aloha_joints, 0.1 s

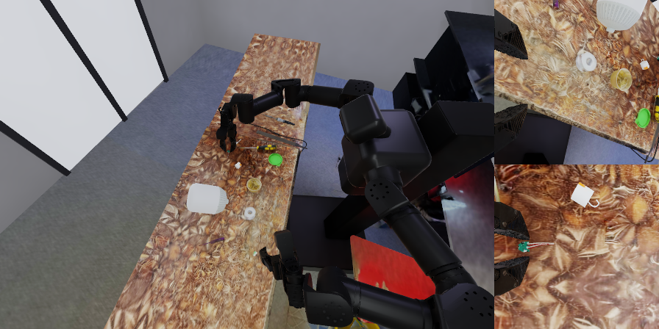R joints -75 -29 69 -72 6 47 82, 586 -166 14, 4 21 -98, 99 -14 1, 25. L joints -49 110 -49 -120 52 17 -63, 341 353 134, 15 -55 -82, -97 -26 0, 63. Camera 430 531 984, 4 -53 -85, -100 -7 0
[-0.853, 1.925, -0.862, -2.097, 0.911, 0.304, -1.107, 0.67, -1.307, -0.507, 1.206, -1.260, 0.099, 0.817, 1.436, 0.26]

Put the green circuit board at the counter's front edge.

[-0.853, 1.925, -0.862, -2.097, 0.911, 0.304, -1.107, 0.67, -1.307, -0.507, 1.207, -1.260, 0.099, 0.817, 1.438, 0.23]
